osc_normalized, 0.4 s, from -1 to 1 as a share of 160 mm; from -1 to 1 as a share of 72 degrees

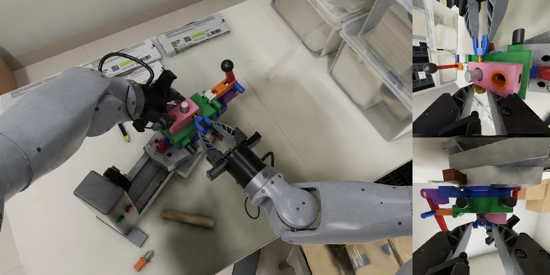R 435 -147 148, 97 24 -1, -24 97 3, 33. L 525 -121 155, 16 -69 -70, -17 68 -71, 21. Camera 117 23 809, 41 -21 -89, -47 -89 0

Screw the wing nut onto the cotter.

[-0.005, 0.012, 0.002, 0.312, 0.075, -0.003, 1.00, 0.000, 0.000, 0.000, 0.000, 0.000, 0.000, 1.00]
